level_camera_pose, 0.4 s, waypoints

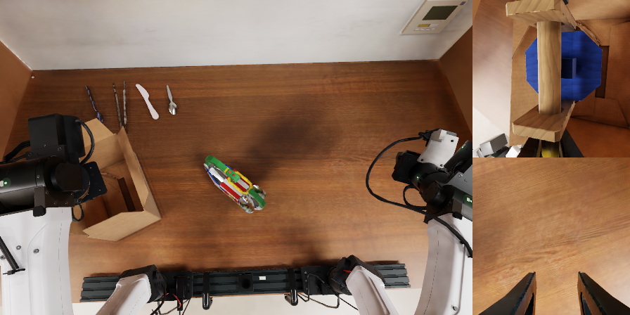R 426 587 228, 20 71 67, 96 1 -29, 30. L -338 519 131, -49 86 15, 79 37 49, 12. Camera 793, 0 93 36, 100 0 0
R606647307520571567596501471030 L416630283451586515579537549012

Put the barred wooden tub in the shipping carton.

L411662284460591506584534543000
